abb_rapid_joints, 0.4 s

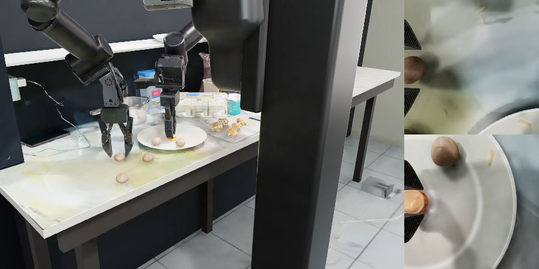R joints 100 -161 -62 -97 -137 32 -53, 292 -17 32, 0 0 -100, 57 -82 0, 28. L joints 90 131 53 -112 108 45 32, 284 218 29, 0 0 -100, -71 -70 0, 46. Camera -658 817 517, 64 -68 -36, -73 -69 1
T_ROB_R: MoveAbsJ [99.6,-160.6,-62.3,-97.4,-136.5,32.1,-52.6], vmax, fine, tool0;
T_ROB_R: g_MoveTo 28.5;
T_ROB_L: MoveAbsJ [90.1,130.9,52.5,-111.9,107.8,45.5,32.0], vmax, fine, tool0;
T_ROB_L: g_MoveTo 45.9;

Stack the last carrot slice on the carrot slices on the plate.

T_ROB_R: MoveAbsJ [99.6,-160.7,-62.0,-97.2,-136.2,32.0,-52.3], vmax, fine, tool0;
T_ROB_R: g_MoveTo 24.1;
T_ROB_L: MoveAbsJ [90.4,131.0,52.5,-111.9,107.8,45.4,32.1], vmax, fine, tool0;
T_ROB_L: g_MoveTo 45.5;
